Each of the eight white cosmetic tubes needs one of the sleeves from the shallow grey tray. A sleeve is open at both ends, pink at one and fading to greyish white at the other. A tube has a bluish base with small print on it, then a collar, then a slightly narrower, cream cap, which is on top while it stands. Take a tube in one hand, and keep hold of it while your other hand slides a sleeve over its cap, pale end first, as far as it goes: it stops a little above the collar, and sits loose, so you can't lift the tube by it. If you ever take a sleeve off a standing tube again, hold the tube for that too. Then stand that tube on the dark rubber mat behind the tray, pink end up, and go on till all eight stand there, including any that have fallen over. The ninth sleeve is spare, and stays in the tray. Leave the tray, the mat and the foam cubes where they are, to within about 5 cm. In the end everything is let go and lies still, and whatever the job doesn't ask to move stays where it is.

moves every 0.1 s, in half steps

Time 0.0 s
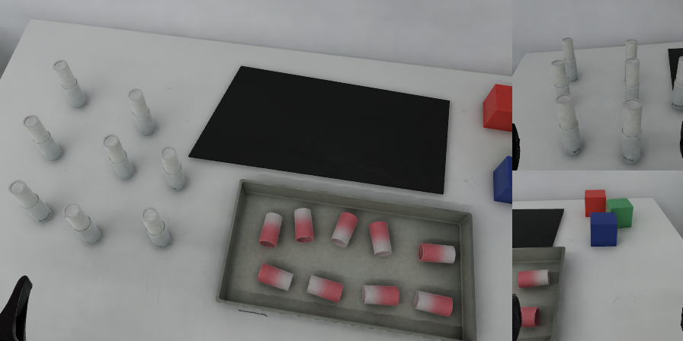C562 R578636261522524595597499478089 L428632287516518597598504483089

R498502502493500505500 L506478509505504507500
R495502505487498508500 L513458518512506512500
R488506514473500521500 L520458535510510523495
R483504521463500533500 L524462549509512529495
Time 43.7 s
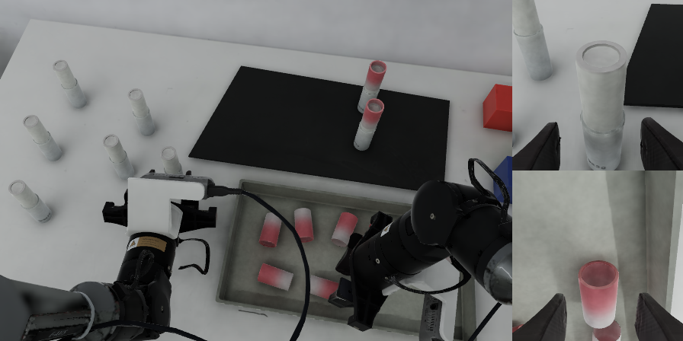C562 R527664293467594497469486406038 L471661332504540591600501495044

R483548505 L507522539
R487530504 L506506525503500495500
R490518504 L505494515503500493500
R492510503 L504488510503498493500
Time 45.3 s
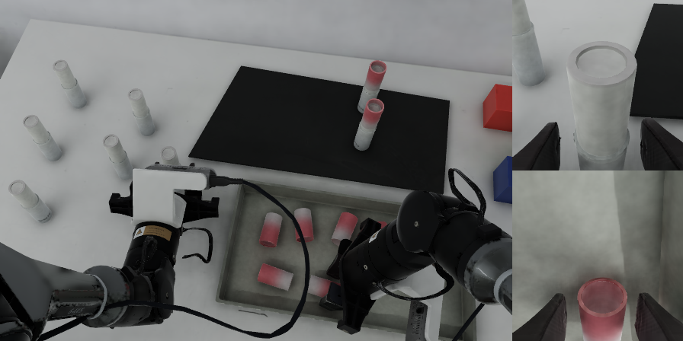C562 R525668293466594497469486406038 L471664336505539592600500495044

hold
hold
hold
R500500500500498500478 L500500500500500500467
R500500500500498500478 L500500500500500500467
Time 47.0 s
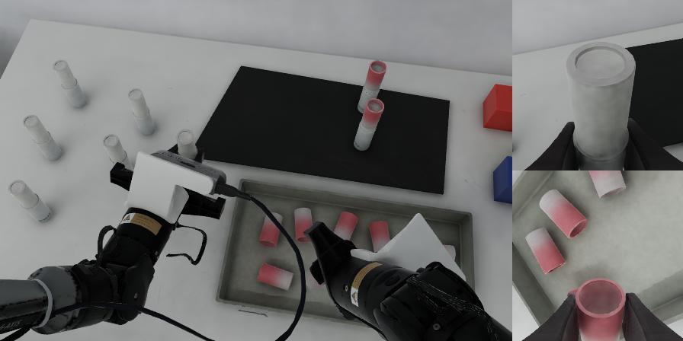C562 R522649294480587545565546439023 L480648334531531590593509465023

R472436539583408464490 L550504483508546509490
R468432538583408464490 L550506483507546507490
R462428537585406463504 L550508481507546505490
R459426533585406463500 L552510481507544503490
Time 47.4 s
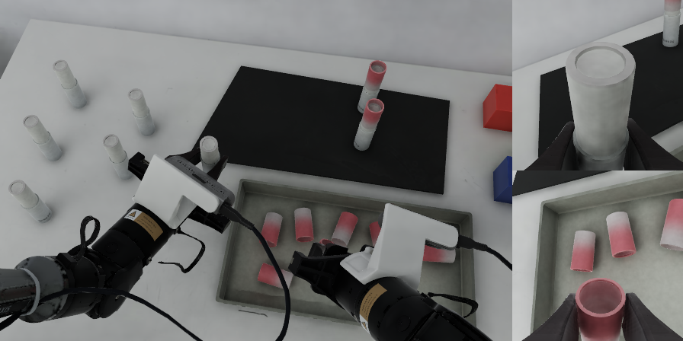C562 R520643298471572563591541495024 L488647332553528580581514442023

R456422530585408461490 L552514481504544501490
R456420526585408461490 L552512481504544501490
R453418524585408461490 L554508485506544501490
R452418518585408463490 L555504487506544499490
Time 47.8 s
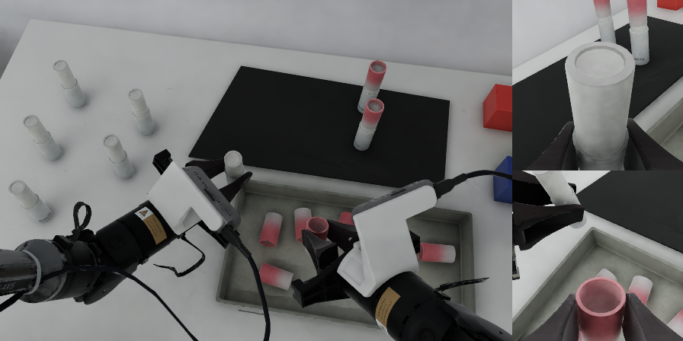C562 R517636302454555570586509550024 L496649328572527564562516424023

R451420512583408464490 L555504487506544499490
R451426508581408464490 L554504485504544499490
R451430508579408464490 L552502485506544501490
R453426508577408467490 L550502485506544501490
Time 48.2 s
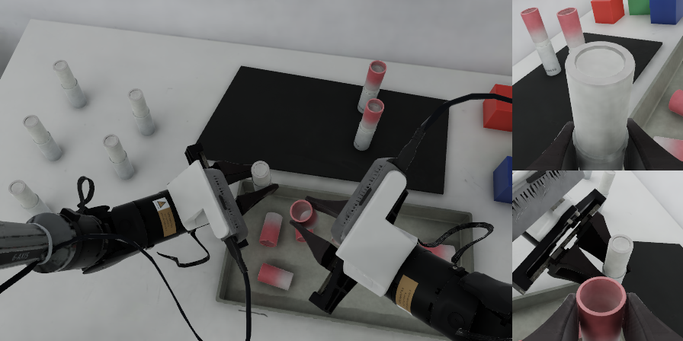C562 R513628305433542562550464579024 L505649325587525543539520410023

R456432505574412471490 L546498486507542503490
R462440502571416474490 L544494486507540503490
R470460503554434483490 L536486488507534503490
R478476504537452492490 L529480489507528503490
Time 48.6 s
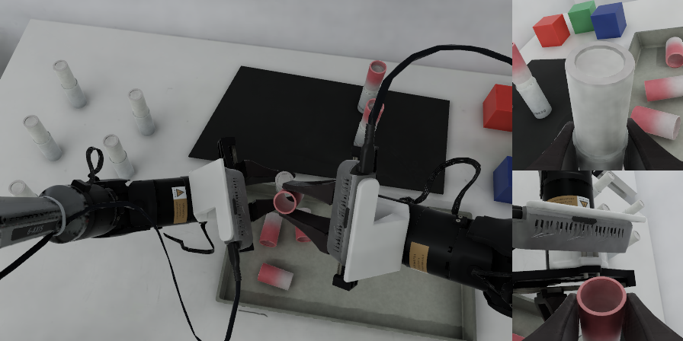C562 R509624306419538545509433574024 L512648321594526523516525405023

R486480502519472503490 L515472493502514502490
R490474502510486509490 L506466497500504500490
R490468500506492511490 L499464504
R490466500504496511490 L498460511499492496490
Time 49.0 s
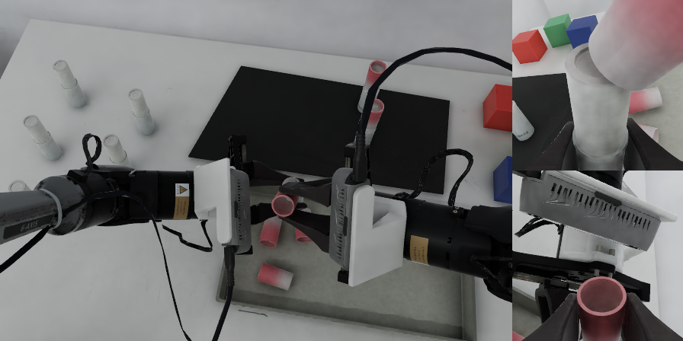C562 R508625306416538539499428569024 L514644317595527512505527404023

R490466500502496512490 L497472517499490496490
R490468502502496512490 L497482519499490496490
R492472501502498512490 L497486519499490496490
R496480501499500508490 L499488518497490496490
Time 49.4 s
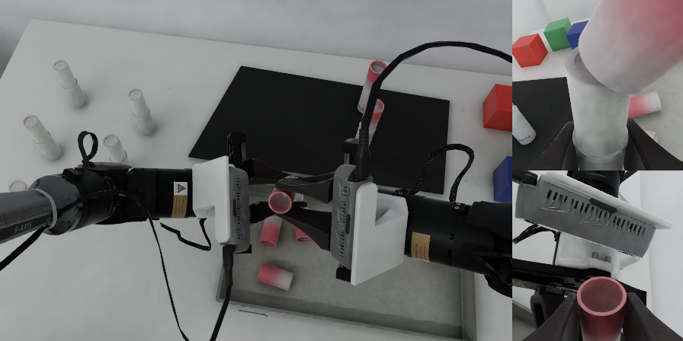C562 R507623306414535537500427569024 L514643317596527512504527404023

R498490502 L499488520497488496490
R500494502 L499488520497488496490
R500496500 L497490519498490498490
L498496514498492498490
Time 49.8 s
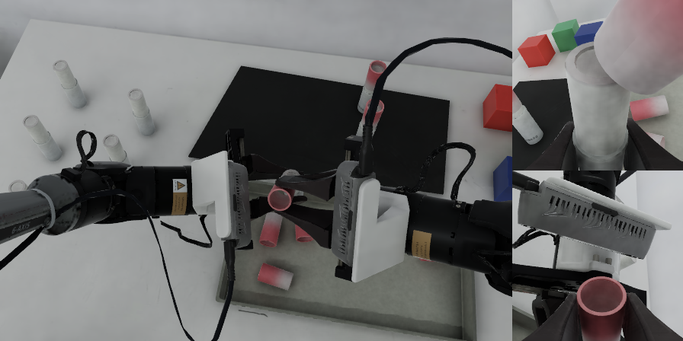C562 R507622306414534538501428569024 L514642318595526514507527404023

L500498510
L501500506
hold
hold
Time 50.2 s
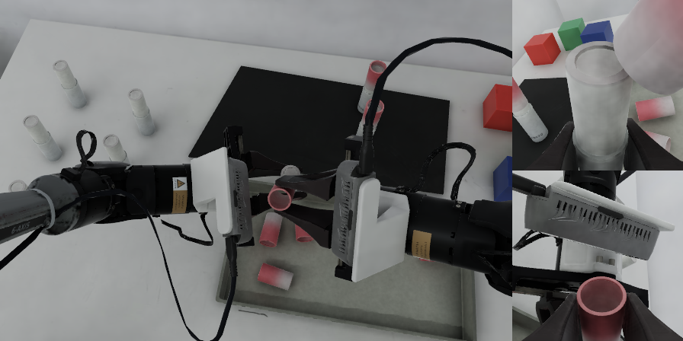C562 R507622306414534538502428569024 L514641319595526517510526404023

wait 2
R501504504502498502490
R503508508503498504490
R502510510
R502516512
R508514509
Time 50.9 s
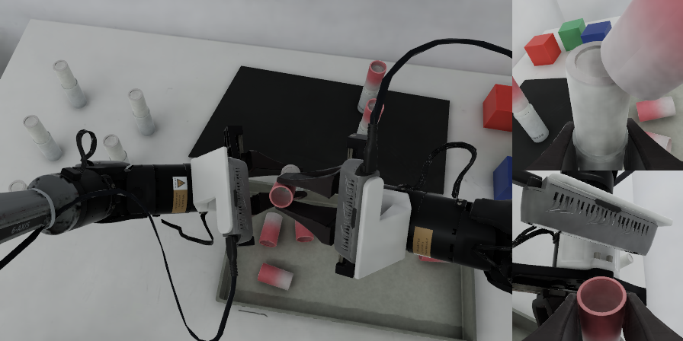C562 R507622307413532538503427568024 L514641319595526517510526404023

R515508506
R513506506
R509506505
R493508509
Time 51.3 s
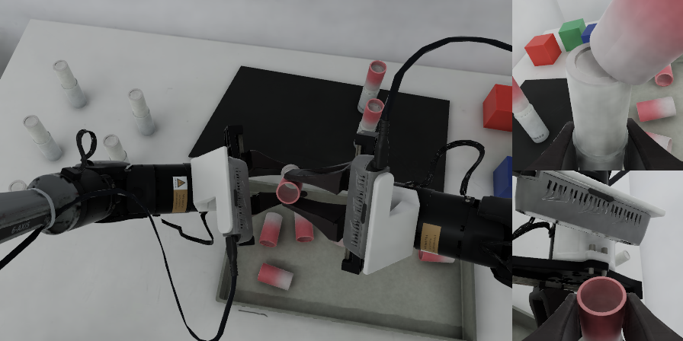C562 R509622308413531538504427568024 L514641320595526517510526404023

R480508516
R483506519
R491508520
R509506519496502499490
